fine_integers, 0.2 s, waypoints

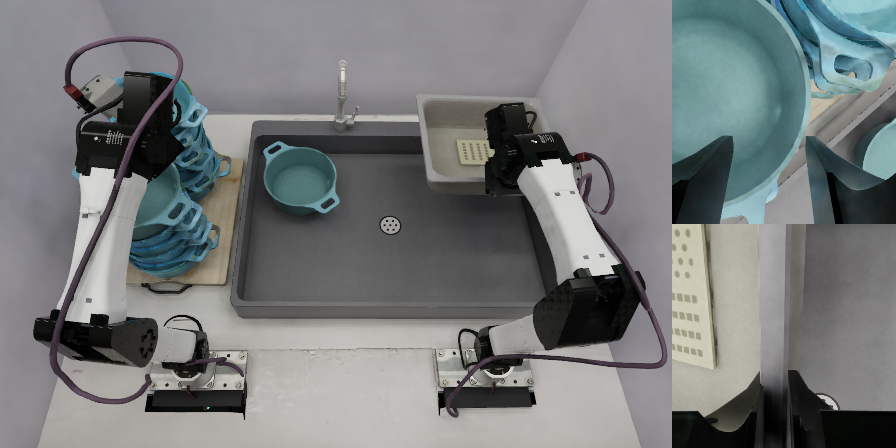R 330 -319 242, 38 -44 -82, -91 0 -42, 13. L 298 348 357, 57 51 -64, 75 -64 16, 47. Camera -190 30 975, 50 -2 -87, -1 -100 2
32969,-31919,24208,20022,-22107,9498,1278,29759,34769,35699,-23753,-12092,-11959,4679

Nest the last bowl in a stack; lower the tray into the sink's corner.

32963,-31918,24223,20058,-22096,9586,0,32708,30806,34821,-22988,-13073,-12069,4674
